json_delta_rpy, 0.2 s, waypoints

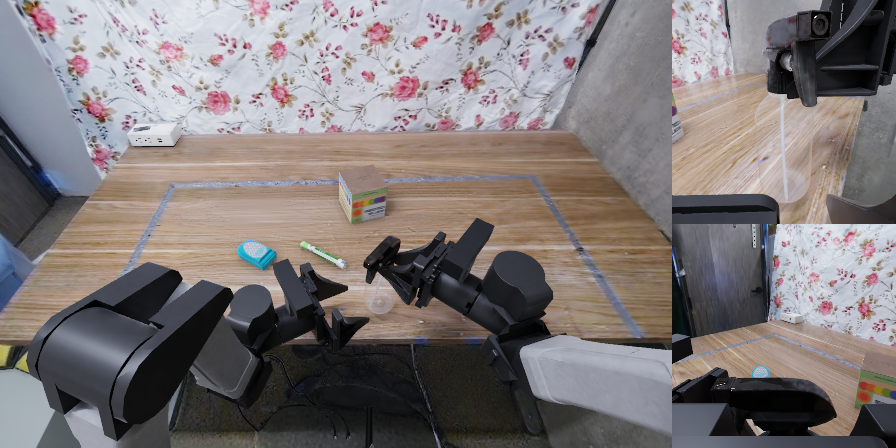R 354 -55 149, 66 75 -1, 75 -66 -1, 28. L 333 4 62, 46 -89 -3, -89 -46 1, 74. Camera 7 30 615, 69 0 -72, -1 -100 -2

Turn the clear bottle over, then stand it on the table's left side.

{"right": {"position": {"x": 0.0, "y": 0.0, "z": -0.1}, "grip": 0.00}, "left": {"position": {"x": 9.0, "y": -4.9, "z": -1.2}, "rotation": {"roll": 0.2, "pitch": 0.1, "yaw": 2.0}}}
